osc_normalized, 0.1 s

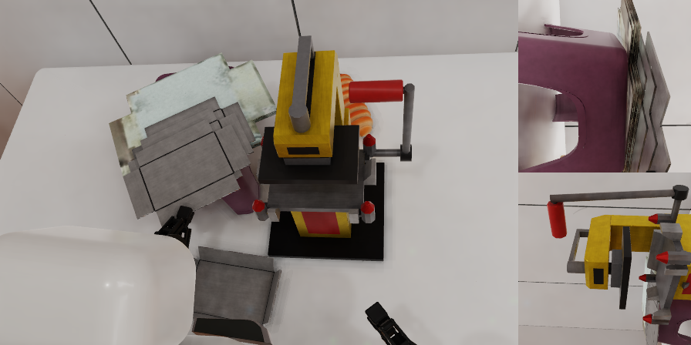R 162 -179 199, 76 64 5, 7 -1 -100, 34. L 317 112 145, 98 -20 0, 0 -1 100, 2. Camera -1 -197 859, 46 24 -85, 12 -97 -21

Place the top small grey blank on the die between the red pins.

[0.000, 0.000, 0.000, 0.000, 0.000, 0.000, -0.08, -0.012, 0.001, 0.051, 0.000, 0.000, 0.000, 1.00]
